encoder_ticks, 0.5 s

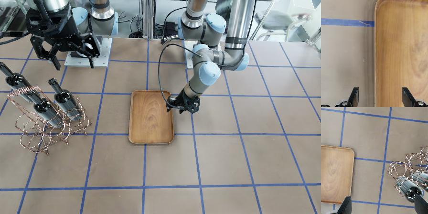R joints 96 -88 78 -86 -92 -3, 516 -199 431, 9 -1 -100, 14 -99 2, 88. L joints -93 -104 -126 -39 72 -2, 446 138 55, 0 -30 -95, 1 -95 30, 64. Camera 872 11 825, -50 6 -86, 2 100 6
3135,1045,2931,1069,1006,2016,88,993,870,611,1609,2872,2021,64

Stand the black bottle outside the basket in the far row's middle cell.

3135,1045,2931,1069,1006,2016,88,1161,1143,481,1460,3001,2192,64
